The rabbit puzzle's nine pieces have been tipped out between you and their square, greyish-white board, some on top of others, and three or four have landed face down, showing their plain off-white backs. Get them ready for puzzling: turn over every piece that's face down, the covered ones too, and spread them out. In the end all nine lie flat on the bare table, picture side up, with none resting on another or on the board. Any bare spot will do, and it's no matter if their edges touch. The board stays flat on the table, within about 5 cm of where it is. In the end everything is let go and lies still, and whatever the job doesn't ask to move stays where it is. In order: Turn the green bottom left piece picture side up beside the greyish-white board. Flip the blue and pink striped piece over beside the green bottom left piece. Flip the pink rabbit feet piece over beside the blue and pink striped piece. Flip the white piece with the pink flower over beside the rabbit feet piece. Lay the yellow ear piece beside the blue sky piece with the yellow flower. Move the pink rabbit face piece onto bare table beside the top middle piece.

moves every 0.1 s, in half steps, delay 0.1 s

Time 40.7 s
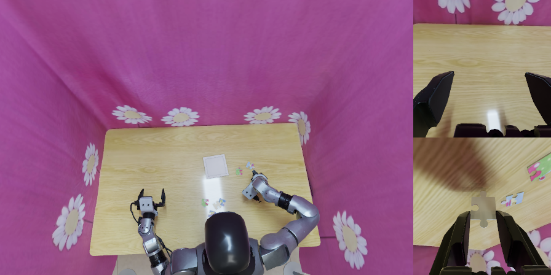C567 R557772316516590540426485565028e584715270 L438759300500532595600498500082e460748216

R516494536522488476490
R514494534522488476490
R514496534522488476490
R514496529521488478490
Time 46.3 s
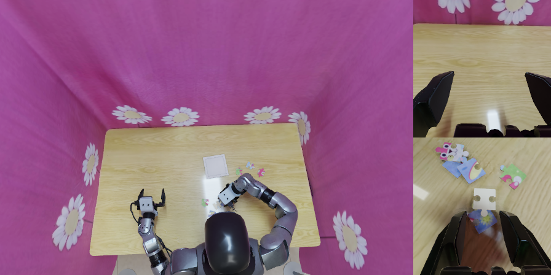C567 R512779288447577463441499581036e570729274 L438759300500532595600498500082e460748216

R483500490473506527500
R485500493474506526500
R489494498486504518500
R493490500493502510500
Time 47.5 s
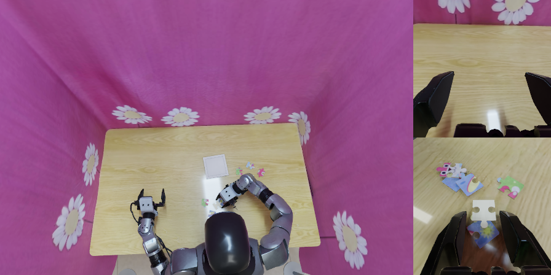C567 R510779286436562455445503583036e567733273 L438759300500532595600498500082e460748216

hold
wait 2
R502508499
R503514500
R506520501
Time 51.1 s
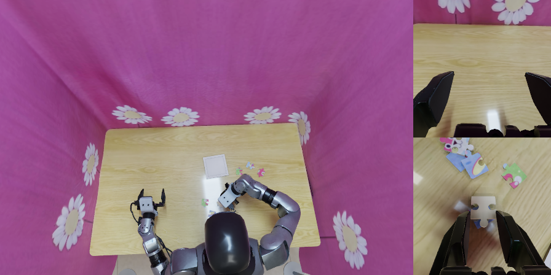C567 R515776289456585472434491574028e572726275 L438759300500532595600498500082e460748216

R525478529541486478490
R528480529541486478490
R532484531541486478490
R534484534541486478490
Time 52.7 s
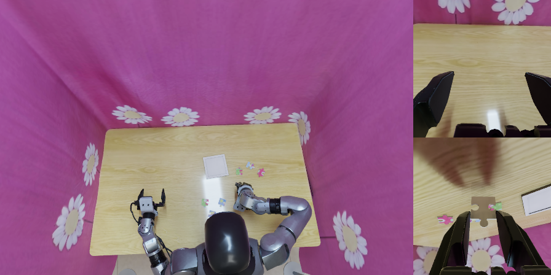C567 R539773308506585553406487531028e579718274 L438759300500532595600498500082e460748216

R514500519531490485490
R509502516528490487490
R509502513527492486490
R508504511527490486490e490516500
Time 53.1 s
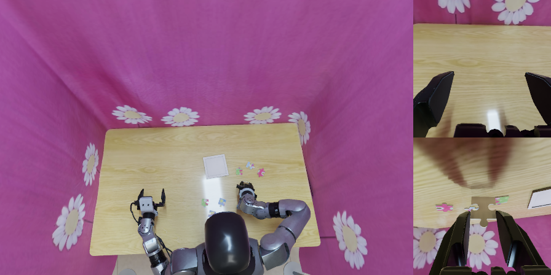C567 R542774311510573567403492523028e578721272 L438759300500532595600498500082e460748216

R507504513531490485490
R507508510532490482490
R503508508528492485490
R503502505519494492490
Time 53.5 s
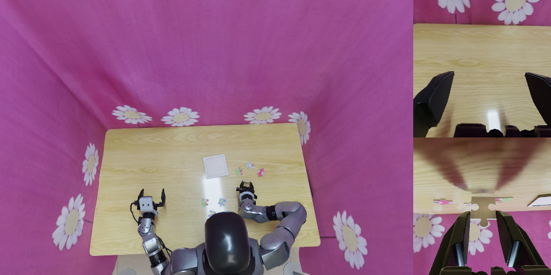C567 R543776312512561579401498517028e576725272 L438759300500532595600498500082e460748216

R503496505509498496490
R501496502
hold
R500496503
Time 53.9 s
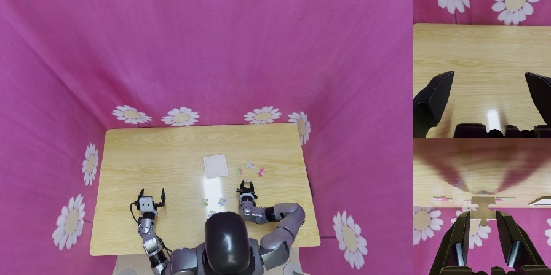C567 R543777312513556582401500515028e576727271 L438759300500532595600498500082e460748216

R500496503
R498498501
R498498501501498502514
R500498503501500502509
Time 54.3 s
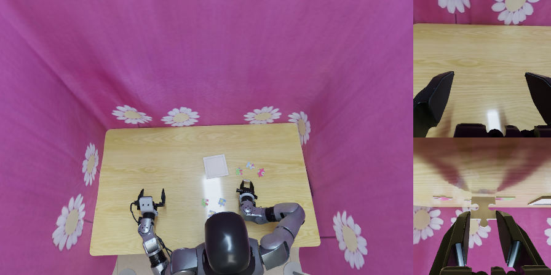C567 R543776313513556582401500515029e576727271 L438759300500532595600498500082e460748216

R500500500501500502506
R500500500
hold
hold
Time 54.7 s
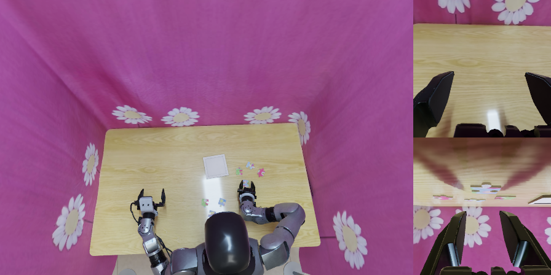C567 R543776313513555582401500515037e576727271 L438759300500532595600498500082e460748216

R500494500
R500486500
R495484496484500504500
R493486493467502506500
R484494482454504508500
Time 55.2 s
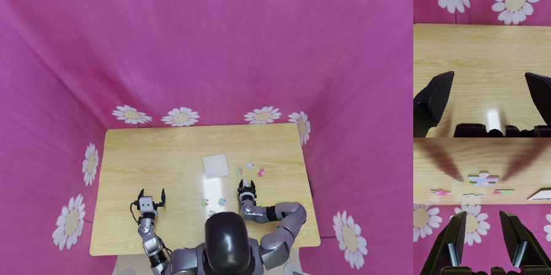C567 R543773313512557581401499515037e576725272 L438759300500532595600498500082e460748216

R473500470450504509500
R464502460451504511500
R461502456451504511500
R455502451451504511500
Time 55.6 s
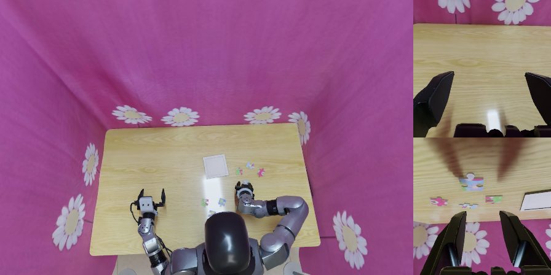C567 R538772309509577563402498517037e576718276 L438759300500532595600498500082e460748216

R447502447451502511500
R441502442451502511500
R441502442451504511500
R438502441453504509500e455490527
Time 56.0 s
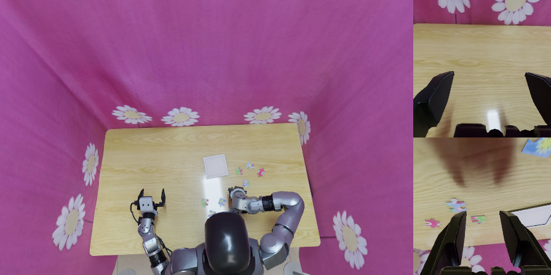C567 R529773301504592539402496519037e572717279 L438759300500532595600498500082e460748216

R440502444453506509500e453488527
R444506442451506508500
R446512438449506507500
R442506446453506509500
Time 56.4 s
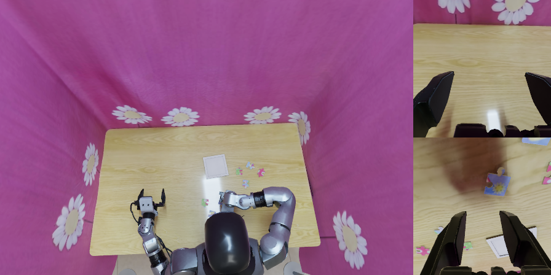C567 R519774291500599513403497522037e564717283 L438759300500532595600498500082e460748216

R445504454455506510500
R462500468469504508500e473492510
R467502472470504507500e477490509
R473504473470502507500
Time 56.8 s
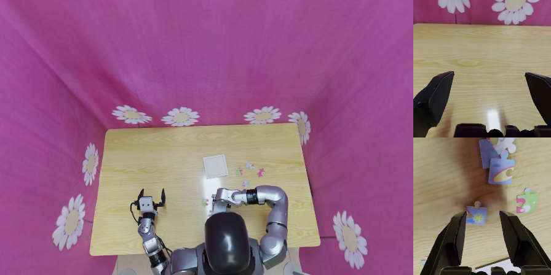C567 R510775284495599491403498526037e558719284 L438759300500532595600498500082e460748216

R473508470467504506500
R482500481479502505500
R480498485480502507500
R481500487480502507500
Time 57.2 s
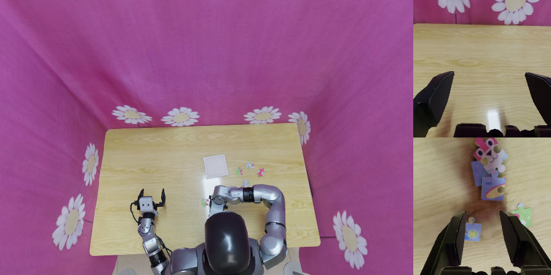C567 R507777281493597477404500527037e555719285 L438759300500532595600498500082e460748216

R480502485476502507500e485498503
R482500486476502507500e485496503
R488500487482502506500
R488502487475502506500
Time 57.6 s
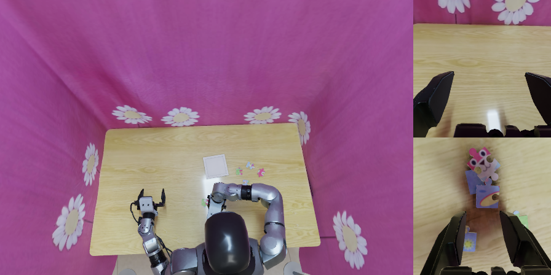C567 R505778279490594467404500528037e553720285 L438759300500532595600498500082e460748216

R487504489467502509500
R489502491469502508500
R490496497481502508500
R492492499492502506500
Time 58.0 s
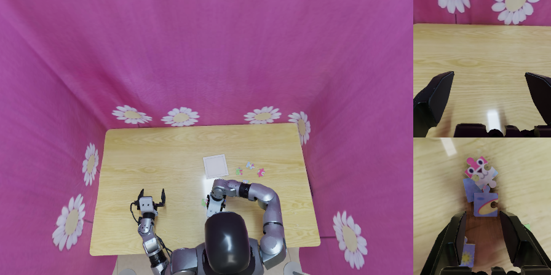C567 R504780278487588454404501529037e551722284 L438759300500532595600498500082e460748216

R493490497495502503500
R492490499
R493490497
R494492499
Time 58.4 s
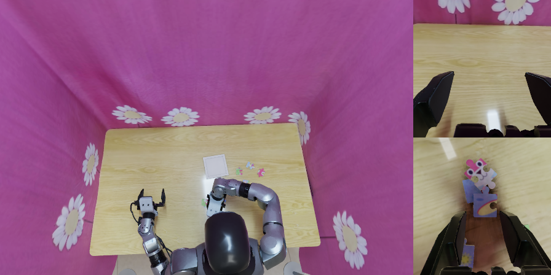C567 R504780277486587452404501529037e551722284 L438759300500532595600498500082e460748216

R496494501
R497496500
hold
hold
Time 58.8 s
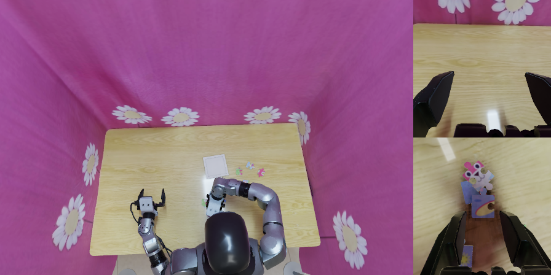C567 R503779277485586452405500530037e551722284 L438759300500532595600498500082e460748216

hold
hold
R501508504
R501514504
R503520505500500497500
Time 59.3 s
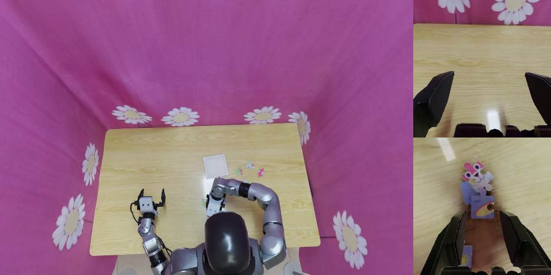C567 R503779277485586452405500530037e551722284 L438759300500532595600498500082e460748216

R507522503
R507520503
R506520501
R504522499
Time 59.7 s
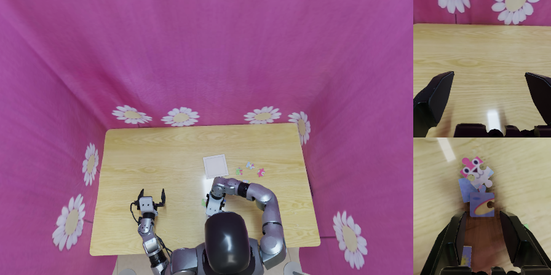C567 R503781278485586451405501530037e550723284 L438759300500532595600498500082e460748216

R504518499e488500501
R504512499e491496501
R506508498
R505506497
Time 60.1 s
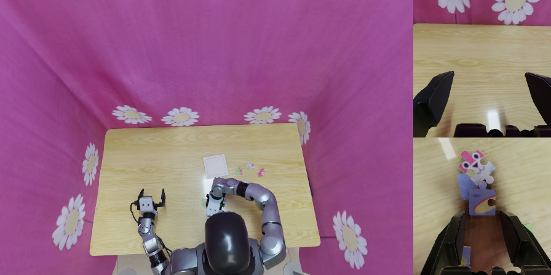C567 R503783278486587452404501529037e549723284 L438759300500532595600498500082e460748216

R506506498
R506506498
R506506498
R506506498
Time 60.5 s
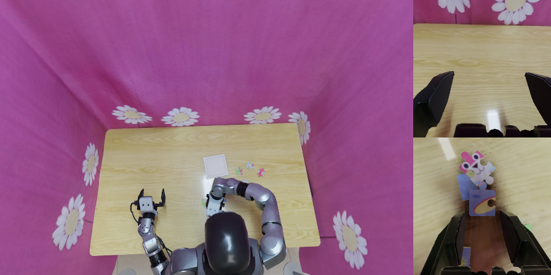C567 R503783278486587452404501529037e549723284 L438759300500532595600498500082e460748216

R506506498
R505506497498500497480
R504506499498500497480
R502506499499500498487
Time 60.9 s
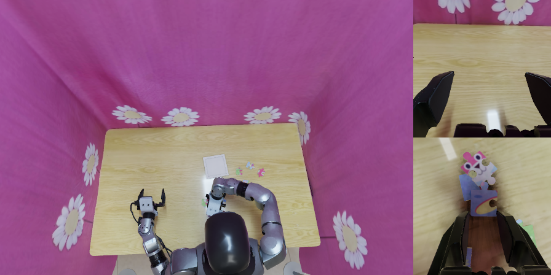C567 R503783278487586451404501528029e549723284 L438759300500532595600498500082e460748216

R502506499500500497489
R502506499500502497489
R502506499500502497489
R502496499
R502486499
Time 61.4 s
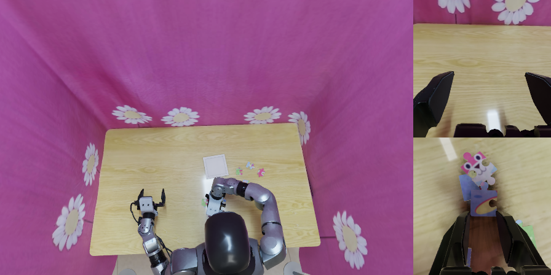C567 R503783278487586451404501528028e549723284 L438759300500532595600498500082e460748216

R515470504501510502490
R526454509503518508490
R546458516504522509490
R553466516505520511490
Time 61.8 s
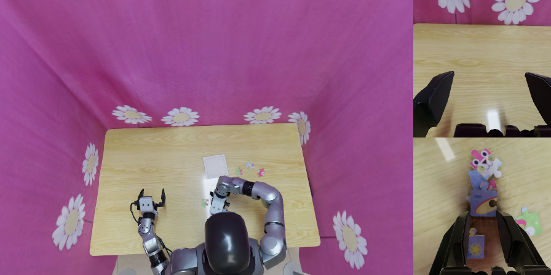C567 R508779280483587454407501536028e556720284 L438759300500532595600498500082e460748216

R541480512501514509490
R544492513501512509490
R542500514501512509490
R551502520503514508490
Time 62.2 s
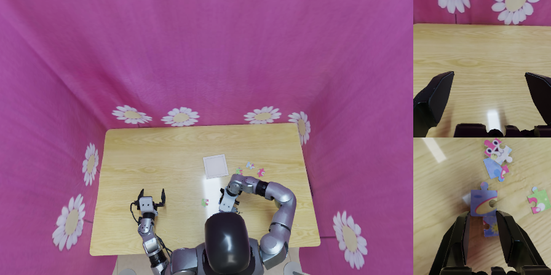C567 R518776283475587457411497546028e566716282 L438759300500532595600498500082e460748216

R532502514505506506490
R525508511505506506490
R521516512505508504490
R524518512505510504490
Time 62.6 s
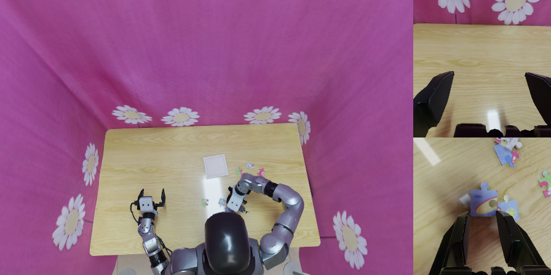C567 R524777284469586459415494552028e572716280 L438759300500532595600498500082e460748216

R518516512504508502490
R517514510504508502490
R514512509504506502490
R511508509
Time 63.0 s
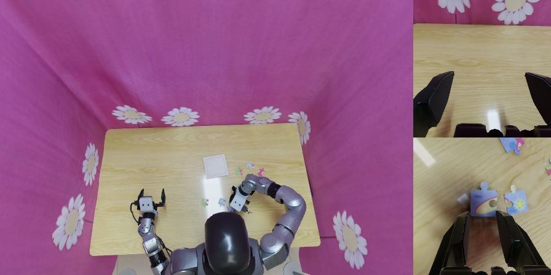C567 R526780286466586462418492556028e574717278 L438759300500532595600498500082e460748216

R509510509504506502490
R506514505504508502490
R505512504504508502490
R506508505
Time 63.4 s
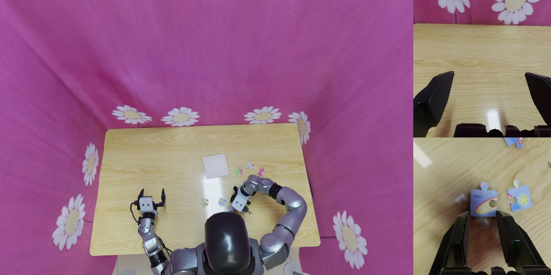C567 R527782286463586464420490559028e575717277 L438759300500532595600498500082e460748216

R505502504
R504502502
R504502502
R504502502
